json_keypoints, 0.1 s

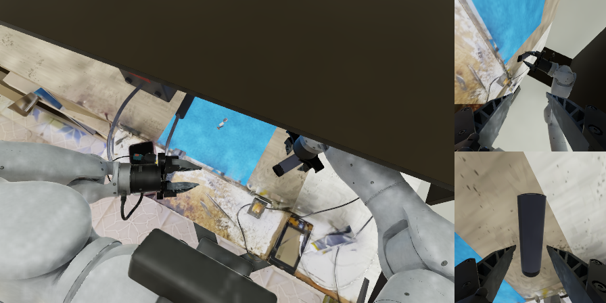R 424 -60 13, -12 8 -99, -52 -85 -1, 51. L 217 143 145, 51 -82 -25, 50 5 86, 58. Camera 94 -6 839, 30 16 -94, 46 -89 0
{"right": {"points": [437.8, -69.4, 131.8, 442.3, -29.6, 13.2, 405.0, -90.4, 12.9]}, "left": {"points": [156.6, 242.3, 175.0, 237.0, 145.2, 178.5, 197.8, 141.5, 111.5]}}

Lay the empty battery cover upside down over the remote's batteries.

{"right": {"points": [435.6, -69.7, 145.9, 440.3, -29.4, 27.4, 402.7, -90.8, 26.9]}, "left": {"points": [156.6, 242.3, 175.1, 237.1, 145.2, 178.7, 197.8, 141.4, 111.5]}}
